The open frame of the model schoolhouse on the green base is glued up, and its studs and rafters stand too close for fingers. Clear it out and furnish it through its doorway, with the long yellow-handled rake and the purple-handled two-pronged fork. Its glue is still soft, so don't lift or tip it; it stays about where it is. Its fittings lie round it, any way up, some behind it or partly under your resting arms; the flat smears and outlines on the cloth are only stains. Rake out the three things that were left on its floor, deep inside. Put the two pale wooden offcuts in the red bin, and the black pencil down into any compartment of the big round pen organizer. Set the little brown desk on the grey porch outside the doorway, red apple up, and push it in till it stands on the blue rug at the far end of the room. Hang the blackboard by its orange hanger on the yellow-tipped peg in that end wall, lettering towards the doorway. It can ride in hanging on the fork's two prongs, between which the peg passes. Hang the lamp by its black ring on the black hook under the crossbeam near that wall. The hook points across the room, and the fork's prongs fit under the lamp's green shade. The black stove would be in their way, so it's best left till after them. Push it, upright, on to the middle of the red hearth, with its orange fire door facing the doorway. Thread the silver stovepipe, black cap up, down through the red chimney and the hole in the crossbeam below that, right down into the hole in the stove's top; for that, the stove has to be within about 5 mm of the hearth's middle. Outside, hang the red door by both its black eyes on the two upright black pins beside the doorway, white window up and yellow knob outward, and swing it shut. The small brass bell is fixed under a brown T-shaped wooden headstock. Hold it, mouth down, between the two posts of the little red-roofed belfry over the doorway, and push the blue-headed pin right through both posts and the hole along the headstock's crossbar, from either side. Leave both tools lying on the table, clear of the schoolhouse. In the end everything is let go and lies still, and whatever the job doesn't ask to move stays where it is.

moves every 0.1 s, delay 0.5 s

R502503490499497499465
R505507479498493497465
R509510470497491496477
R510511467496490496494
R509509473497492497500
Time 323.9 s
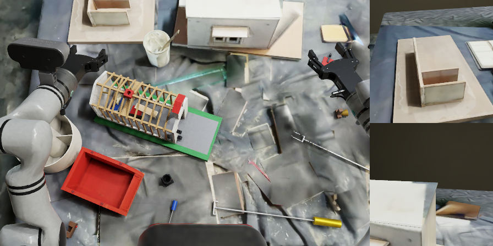C570 R582672359472527592596500529064e583662236 L444672357511557581599502486065e436660252

R509508473497492497500
R508510468496490497500
R511511466496490496500
R510510466496489496500
R509510466496489496500
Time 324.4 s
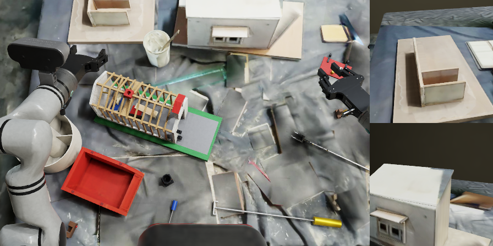C570 R584677344459533585589495545030e591659231 L444672357511557581599502486065e436660252

R510509466497490496500
R510510466497490496500
R510510466496490496500
R509510466496490496500
R509510466496489496500
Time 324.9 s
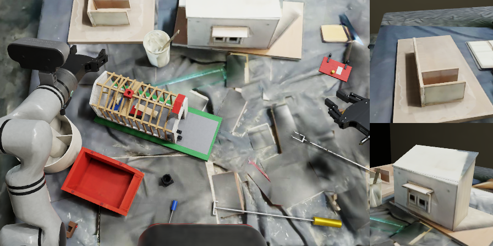C570 R588682327446542573578493562030e599653227 L444672357511557581599502486065e436660252

R509510465496489496500
R509509466496489496500
R509510466496489496500
R509510467496490496500
R508510467496490496500
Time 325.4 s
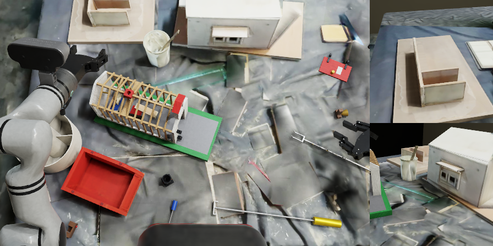C570 R592687310437549560565492575030e606648225 L444672357511557581599502486065e436660252

R508510466496489496500
R509509466496489496500
R509509467496489496500
R509510467496490496500
R509509467496490496500
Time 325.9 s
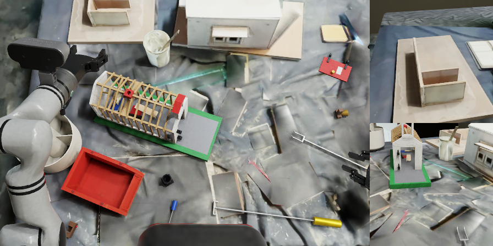C570 R596693293431557543548493587030e612641225 L444672357511557581599502486065e436660252

R508509469496490496500
R506505481498494497500
R504504485498495498500
R504505483498495498500
R504504485498495498500
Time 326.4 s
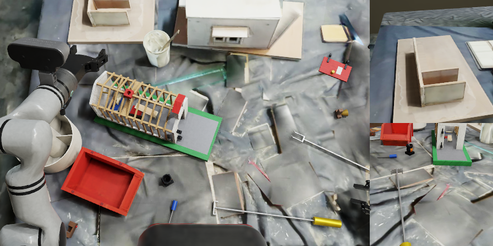C570 R600698275428565525529496596030e616636227 L444672357511557581599502486065e436660252

R504503487498496498500
R503502489499497499500e504493498
R502502491499497499500e503493498
R504502493
R503502494500498499500
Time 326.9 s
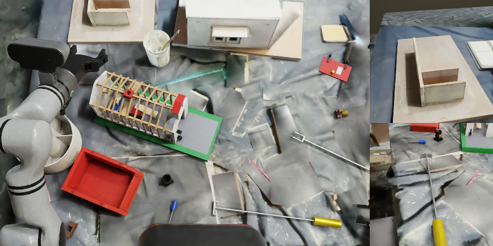C570 R602701265429569514518498598030e617633227 L444672357511557581599502486065e436660252

R503502493499498499500
R502502493499498499500
R501501496
R501500498
hold
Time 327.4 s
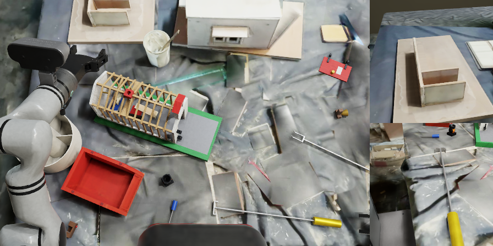C570 R603703261429570511514499599030e618631227 L444672357511557581599502486065e436660252

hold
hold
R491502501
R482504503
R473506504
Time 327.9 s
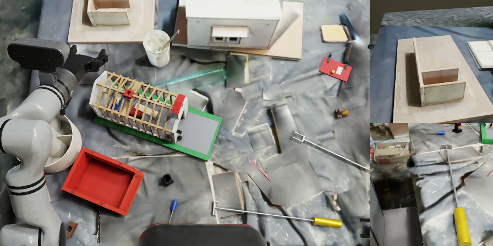C570 R604703259430571509512500599030e618632226 L444672357511557581599502486065e436660252

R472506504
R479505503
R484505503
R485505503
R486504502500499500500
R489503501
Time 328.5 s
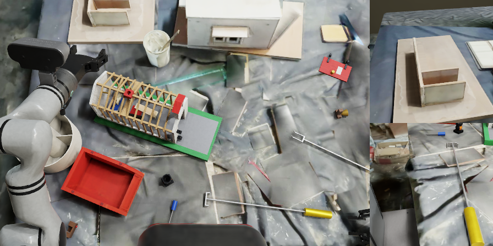C570 R595705261430571508512500599030e615636220 L444672357511557581599502486065e436660252

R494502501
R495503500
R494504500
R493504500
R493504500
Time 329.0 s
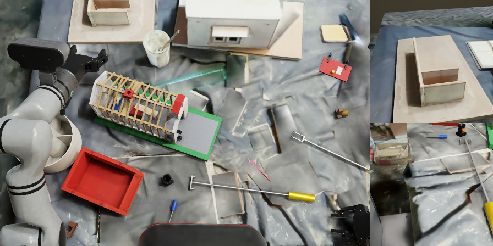C570 R587707263430571508511500599030e612640217 L444672357511557581599502486065e436660252

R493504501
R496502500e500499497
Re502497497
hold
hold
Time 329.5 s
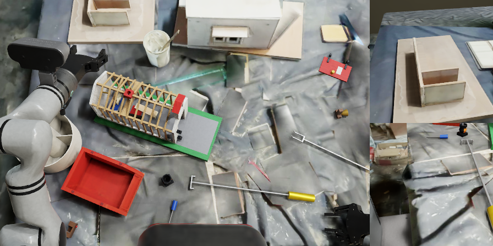C570 R585708263430571508511500599030e611641216 L444672357511557581599502486065e436660252

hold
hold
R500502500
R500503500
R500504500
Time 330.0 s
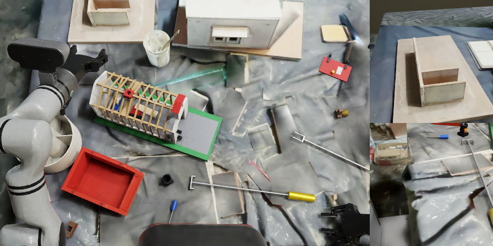C570 R584709263430571508511500599030e611641215 L444672357511557581599502486065e436660252

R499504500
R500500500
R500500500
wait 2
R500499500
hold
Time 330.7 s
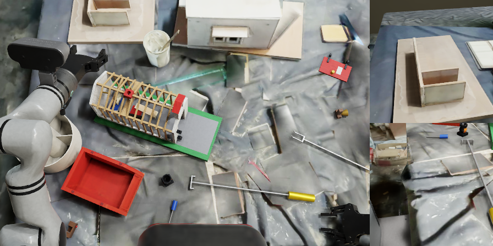C570 R584709263430571508511500599029e611641215 L444672357511557581599502486065e436660252

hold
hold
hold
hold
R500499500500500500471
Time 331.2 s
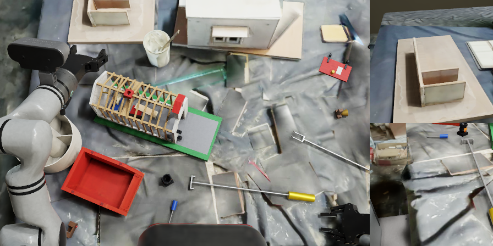C570 R584709263430571508511500599029e611641215 L444672357511557581599502486065e436660252

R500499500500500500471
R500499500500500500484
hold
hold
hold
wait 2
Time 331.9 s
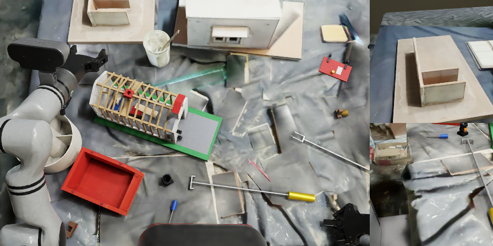C570 R584709263430571508511500599000e611641215 L444672357511557581599502486065e436660252

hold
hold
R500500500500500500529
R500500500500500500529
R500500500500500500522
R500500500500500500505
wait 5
